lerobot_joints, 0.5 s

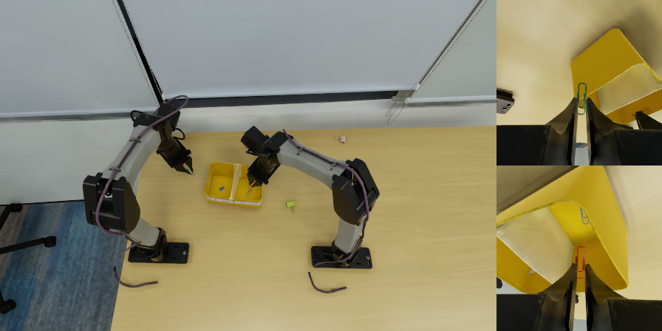R joints 47 105 83 -57 0 83, 232 -7 108, 12 14 -98, -58 -79 -19, 9. L joints -9 88 74 -70 7 -52, 256 220 151, 9 -14 -99, 66 -73 17, 9. Camera -183 5 989, 48 1 -88, 3 -100 0
{"right_j1.pos": 47.1, "right_j2.pos": 105.1, "right_j3.pos": 83.0, "right_j4.pos": -57.2, "right_j5.pos": -0.4, "right_j6.pos": 83.4, "right_grip.pos": 10, "left_j1.pos": -9.1, "left_j2.pos": 87.6, "left_j3.pos": 73.8, "left_j4.pos": -69.6, "left_j5.pos": 7.1, "left_j6.pos": -51.7, "left_grip.pos": 10}

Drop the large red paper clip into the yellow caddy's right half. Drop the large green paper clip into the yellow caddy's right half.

{"right_j1.pos": 47.6, "right_j2.pos": 105.3, "right_j3.pos": 85.8, "right_j4.pos": -60.0, "right_j5.pos": -1.5, "right_j6.pos": 83.7, "right_grip.pos": 25, "left_j1.pos": -15.4, "left_j2.pos": 89.1, "left_j3.pos": 75.4, "left_j4.pos": -68.8, "left_j5.pos": 6.6, "left_j6.pos": -56.9, "left_grip.pos": 0}
